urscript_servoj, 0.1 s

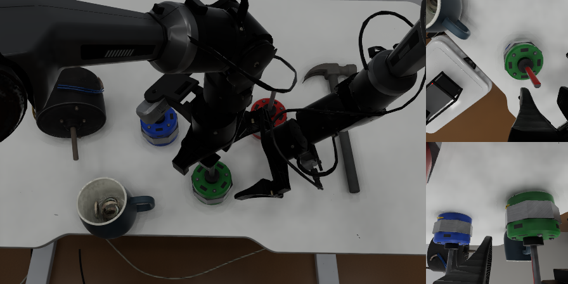R joints 15 139 -60 82 51 15, 271 -51 73, -14 73 -66, -98 -19 0, 98. L joints -52 125 -87 6 56 -105, 257 -9 154, -1 0 -100, 78 -63 0, 34. Camera 4 -7 685, 45 0 -89, 1 -100 1
servoj([0.2574, 2.4202, -1.0406, 1.4360, 0.8932, 0.2687]) # right
rq_move(5) # right
servoj([-0.9157, 2.1822, -1.5144, 0.1023, 0.9794, -1.8403]) # left
rq_move(169) # left

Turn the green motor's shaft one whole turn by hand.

servoj([0.2566, 2.4222, -1.0401, 1.4345, 0.8964, 0.2706]) # right
rq_move(0) # right
servoj([-0.9105, 2.1839, -1.5179, 0.1061, 0.9844, -1.8362]) # left
rq_move(168) # left
